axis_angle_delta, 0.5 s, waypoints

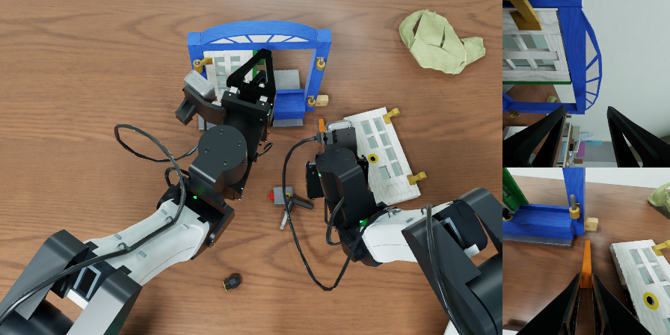R 381 -99 33, 80 8 -59, 11 -99 2, 14. L 422 19 250, 95 -30 1, -1 -1 100, 56. Camera 34 36 901, 34 0 -94, 0 -100 0

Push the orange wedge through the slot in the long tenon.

right position: 0.9 0.4 0.8; rotation: 0.68 -0.73 -0.05 1.6; gripper: 0.0
left position: 0.0 0.0 0.0; rotation: -0.96 0.28 -0.01 0.2; gripper: 5.6
